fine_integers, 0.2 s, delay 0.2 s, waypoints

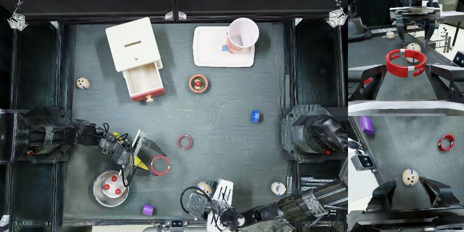R -197 -97 62, 11 36 -92, 95 -31 0, 62. L -95 51 103, -42 -90 -14, -91 42 0, 57. Camera 3 -6 849, 8 1 -100, 0 -100 -1
-19685,-9729,6188,-23221,-16934,-4586,6155,-9454,5098,10334,9597,-14993,8304,5655

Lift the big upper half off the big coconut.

-19148,-9606,4772,-23297,-16893,-4667,6260,-9505,5068,10350,9568,-15011,8292,1649
